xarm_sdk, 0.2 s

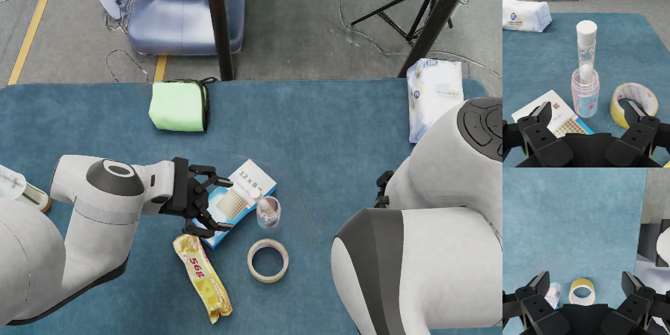R 330 -251 308, -2 -3 -100, -100 -1 2, 85. L 435 11 147, 0 -81 -58, -100 0 0, 85. Camera 207 -53 880, 39 2 -92, -2 -100 -3
right.set_servo_cartesian([329.9, -250.9, 308.0, 178.8, -1.8, -89.4])
right.set_gripper_position(850)
left.set_servo_cartesian([435.3, 10.5, 147.3, -180.0, -54.4, -89.9])
left.set_gripper_position(849)

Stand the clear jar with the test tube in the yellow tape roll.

left.set_servo_cartesian([437.5, 7.6, 142.8, -179.7, -55.1, -90.4])
